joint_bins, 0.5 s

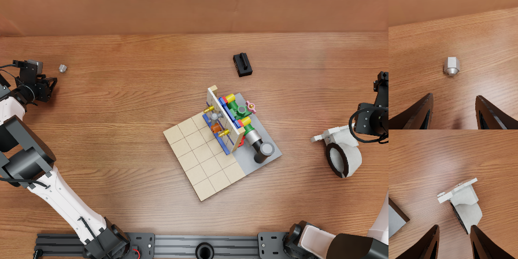R joints -27 80 85 -71 -2 -15, 285 -386 260, 38 -17 -91, -23 -97 9, 34. L joints 40 142 105 -12 43 38, 530 531 57, 81 -23 -54, -28 -96 -1, 42. Camera 25 33 888, 36 0 -93, 0 -100 0

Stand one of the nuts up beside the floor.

128 128 128 128 128 128 93 128 128 129 127 128 128 118
